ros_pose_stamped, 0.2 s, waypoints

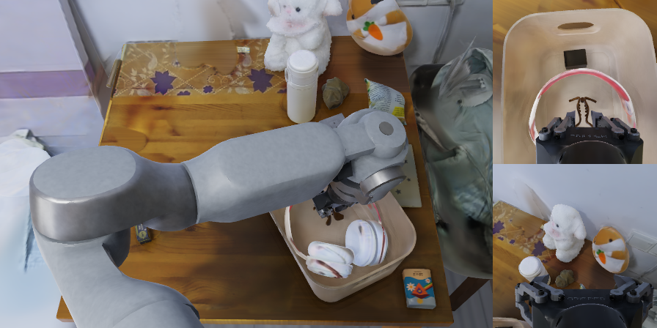R 665 -216 333, 56 9 -83, 16 -99 -1, 102. L 420 -10 74, 21 2 -98, 7 -100 0, 27. Camera 65 199 878, 53 -10 -84, -29 -95 -8
right_pose: {position: {x: 0.6651, y: -0.2158, z: 0.3326}, orientation: {x: -0.952, y: -0.075, z: -0.295, w: 0.027}}
right_gripper: {position: 0.1018}
left_pose: {position: {x: 0.4198, y: -0.0103, z: 0.0736}, orientation: {x: -0.994, y: -0.037, z: -0.104, w: 0.004}}
left_gripper: {position: 0.0267}

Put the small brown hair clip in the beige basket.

left_pose: {position: {x: 0.4229, y: -0.0086, z: 0.0600}, orientation: {x: -0.994, y: -0.040, z: -0.104, w: 0.005}}
left_gripper: {position: 0.0000}
